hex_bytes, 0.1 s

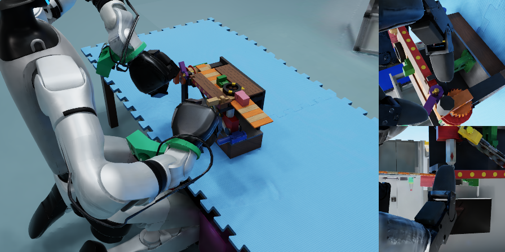R 16 513 640, 34 70 63, 1 -67 74, 51, tips 3 55 128, 0 115 121, -42 46 51. L -64 468 815, 43 32 84, -23 -87 45, 33, tips -6 -68 129, -7 -109 124, -46 -48 60. Camera 655, 0 62 79, 100 0 0

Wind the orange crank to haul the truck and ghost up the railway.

800800800800800800654800800800800800800800800800802801808801809803AE6800800800800800800800800800
